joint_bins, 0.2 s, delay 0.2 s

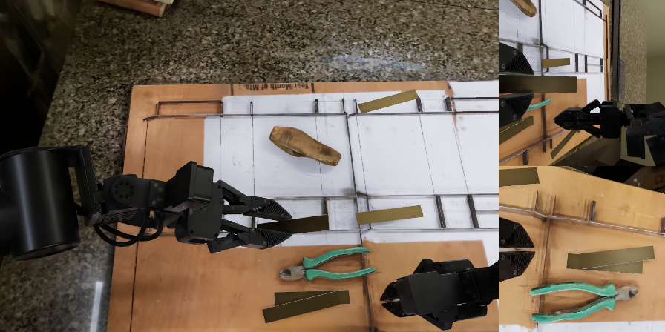R joints 20 -71 3 -139 7 27 73, 243 -228 47, -9 33 -94, 97 26 0, 3. L joints -57 65 -78 -131 53 19 -20, 322 -24 155, 8 -88 -47, -100 -9 0, 23. Camera 170 6 776, 37 5 -93, 12 -99 0

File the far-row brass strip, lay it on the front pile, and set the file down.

122 134 137 123 133 145 127 0 128 128 128 128 128 128 128 0
